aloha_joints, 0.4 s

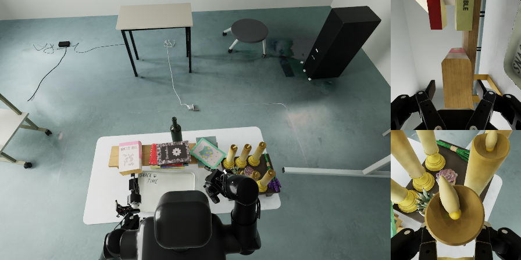R joints 150 -7 -57 124 -120 39 35, 293 -292 280, 32 -56 -76, -87 -49 0, 41. L joints 17 10 -64 -90 60 22 -29, 384 288 149, 100 9 0, 0 0 -100, 76. Camera -82 -48 1383, 53 -2 -85, -4 -100 0
[0.300, 0.168, -1.115, -1.571, 1.048, 0.386, -0.510, 0.87, 2.624, -0.125, -0.986, 2.171, -2.092, 0.686, 0.605, 0.47]

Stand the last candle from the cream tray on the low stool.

[0.300, 0.168, -1.115, -1.571, 1.048, 0.386, -0.510, 0.87, 2.543, -0.101, -0.975, 2.167, -2.065, 0.733, 0.537, 0.71]
